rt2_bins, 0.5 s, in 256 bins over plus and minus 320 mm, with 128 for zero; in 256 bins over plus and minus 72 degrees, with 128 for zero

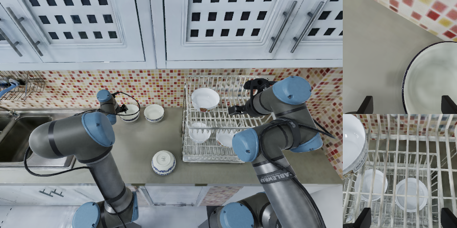R 374 -355 427, 49 2 -87, 3 -100 -1, 88. L 647 342 80, 33 4 -94, 48 -87 13, 87. Camera -80 -60 983, 63 2 -78, 1 -100 -2

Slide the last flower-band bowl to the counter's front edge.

0 128 128 128 128 128 128 0 127 128 134 128 128 128 1
